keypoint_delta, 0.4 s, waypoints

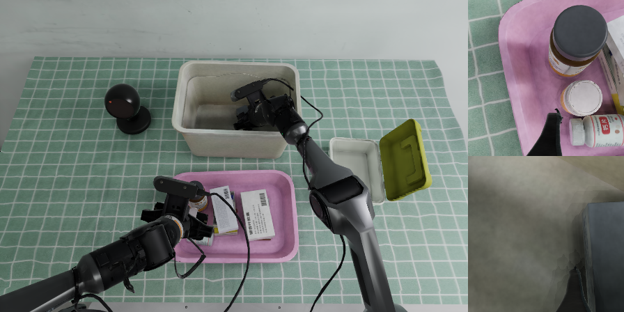R 46 833 560, -25 86 44, 87 0 50, 48. L -106 717 229, 11 87 49, 97 2 -25, 60. Camera 862, 0 89 46, 100 0 0

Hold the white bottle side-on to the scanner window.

R497451495494499497500499504 L486556519525501469532501510
